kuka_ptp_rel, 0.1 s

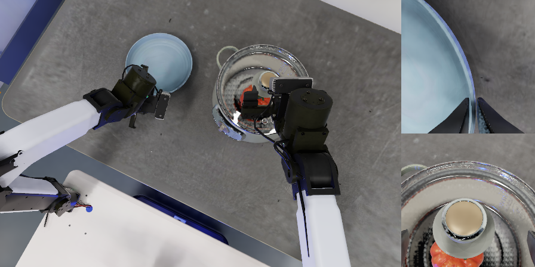R joints 27 98 90 -30 0 0, 453 -81 227, 68 33 -66, 44 -90 0, 88. L joints -18 94 55 -25 -12 69, 363 225 51, 45 7 -89, -89 -8 -46, 4. Camera 205 -20 796, 16 8 -98, 43 -90 0

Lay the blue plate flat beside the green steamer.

L: PTP_REL {A1 0.10, A2 0.57, A3 -0.50, A4 1.11, A5 0.03, A6 0.10}
L: GRIP(0.0)
